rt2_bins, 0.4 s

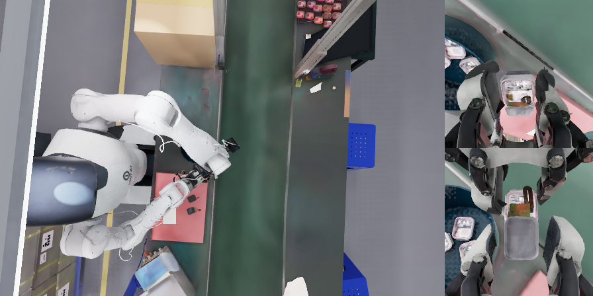R 419 44 118, 64 58 -51, 67 -75 0, 55. L 456 77 115, 0 0 -100, 67 -75 0, 37. Camera 480 83 1281, 0 5 -100, 100 7 0

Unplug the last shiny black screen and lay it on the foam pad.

0 128 128 128 130 126 128 222 128 128 128 128 128 128 255
